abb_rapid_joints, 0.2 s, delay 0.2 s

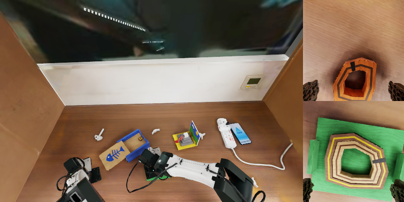R joints 59 106 72 -42 13 42, 228 64 69, 30 9 -95, 28 -96 0, 82. L joints 45 83 33 -23 7 23, 201 425 21, 31 13 -94, 37 -93 -1, 72. Camera -49 68 882, 69 2 -72, 0 -100 -3
T_ROB_R: MoveAbsJ [58.9,106.5,72.1,-42.0,13.0,41.8], vmax, fine, tool0;
T_ROB_R: g_MoveTo 82.0;
T_ROB_L: MoveAbsJ [44.9,82.8,33.4,-22.6,7.3,23.2], vmax, fine, tool0;
T_ROB_L: g_MoveTo 71.9;

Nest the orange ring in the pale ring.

T_ROB_R: g_MoveTo 82.1;
T_ROB_L: MoveAbsJ [44.9,82.8,33.4,-22.6,7.5,23.5], vmax, fine, tool0;
T_ROB_L: g_MoveTo 31.9;
